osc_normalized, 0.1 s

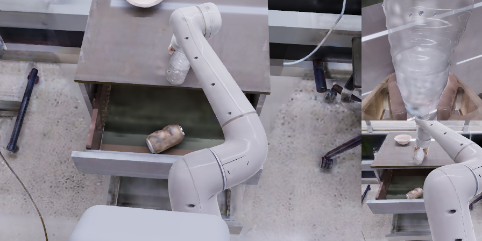R 781 -3 21, 31 15 -94, 20 96 22, 60. Camera -53 -69 1121, 48 4 -88, 9 -100 0

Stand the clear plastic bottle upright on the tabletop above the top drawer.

[0.003, 0.001, 0.002, 0.000, -0.006, 0.000, 0.78]
